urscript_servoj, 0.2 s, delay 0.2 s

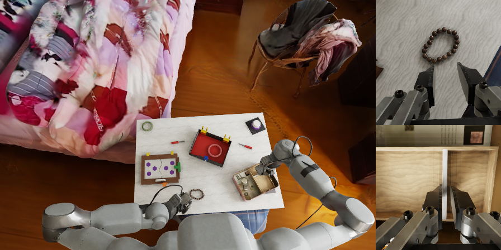R joints -19 20 -32 93 -7 1 -75, 377 -366 56, -6 12 -99, 94 35 -1, 13. L joints 1 -29 81 -138 -74 31 -35, 254 39 107, 30 -43 -85, -82 -57 0, 26. Camera 49 49 1391, 44 -2 -90, -6 -100 -1
servoj([-0.3351, 0.3503, -0.5629, 1.6180, -0.1308, 0.0115, -1.3033]) # right
rq_move(222) # right
servoj([0.0261, -0.5097, 1.4051, -2.4086, -1.2863, 0.5325, -0.6187]) # left
rq_move(189) # left

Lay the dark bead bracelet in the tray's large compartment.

servoj([-0.2695, 0.2912, -0.5182, 1.6856, -0.0739, -0.0054, -1.4151]) # right
rq_move(219) # right
